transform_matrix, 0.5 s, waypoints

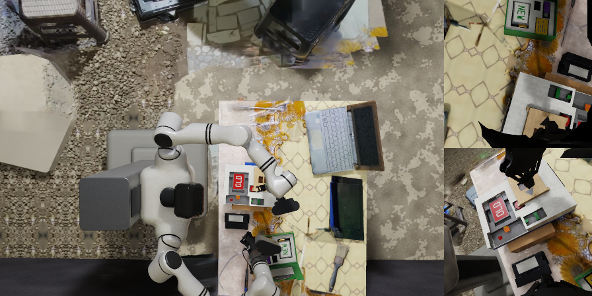R 290 -171 137, -16 38 -91, 87 -38 -31, 0. L 353 14 136, -12 -16 -98, -96 -23 15, 1. Camera 201 215 1998, -1 -3 -100, 100 0 -1
right matrix: 0.460 0.874 -0.155 0.290 0.845 -0.377 0.378 -0.171 0.272 -0.305 -0.913 0.137; gripper: 0.000
left matrix: 0.247 -0.962 -0.119 0.353 -0.961 -0.228 -0.156 0.014 0.123 0.153 -0.981 0.136; gripper: 0.001

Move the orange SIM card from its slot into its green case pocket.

right matrix: 0.057 0.998 0.004 0.247 0.998 -0.057 0.001 -0.037 0.001 0.004 -1.000 0.122; gripper: 0.023
left matrix: 0.687 -0.699 -0.199 0.355 -0.697 -0.556 -0.452 -0.028 0.206 0.449 -0.870 0.122; gripper: 0.000
